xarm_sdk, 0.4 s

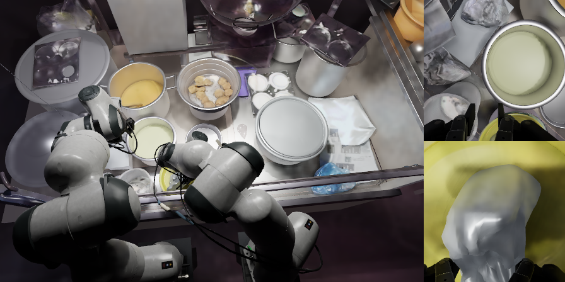R 364 133 143, -22 35 -91, -87 -50 2, 67. L 510 336 363, 0 0 -100, 65 -76 0, 34. Camera 45 -11 1347, 39 -3 -92, -10 -100 -1
right.set_servo_cartesian([364.2, 133.1, 143.0, 179.0, 24.3, -60.4])
right.set_gripper_position(639)
left.set_servo_cartesian([510.2, 336.5, 363.0, -179.7, 0.1, 40.9])
left.set_gripper_position(325)

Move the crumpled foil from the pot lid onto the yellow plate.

right.set_servo_cartesian([373.6, 121.5, 185.0, 179.0, 24.3, -60.4])
right.set_gripper_position(762)
left.set_servo_cartesian([510.3, 336.6, 363.2, -179.7, 0.1, 40.8])
left.set_gripper_position(323)
